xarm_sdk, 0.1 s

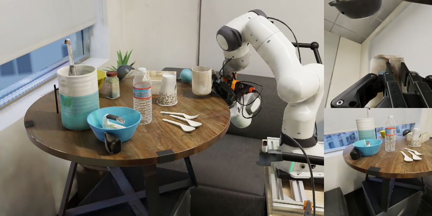R 334 -186 69, 42 44 79, 76 -65 -4, 20. Camera 230 1366 590, 18 -90 -39, -98 -20 0
arm.set_servo_cartesian([334.1, -186.3, 69.5, -3.0, -37.6, -128.6])
arm.set_gripper_position(192)

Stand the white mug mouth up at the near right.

arm.set_servo_cartesian([330.0, -195.3, 67.1, -0.7, -34.7, -131.3])
arm.set_gripper_position(1)
